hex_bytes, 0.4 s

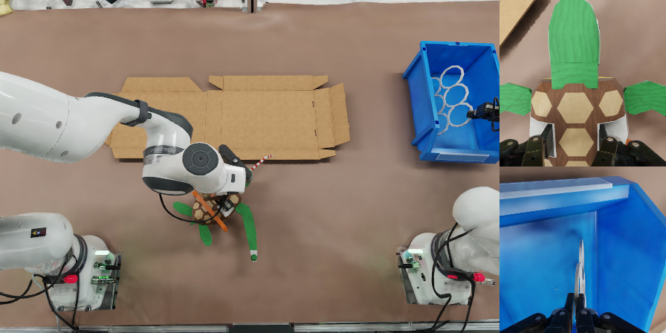R 694 894 515, -38 83 40, -89 -45 8, 4. L -99 957 259, 0 100 0, 68 0 -73, 47. Camera 1036, 0 93 36, 100 0 0

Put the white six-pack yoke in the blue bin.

7FA7FF7FD809804800FF7800800800800800800EB1
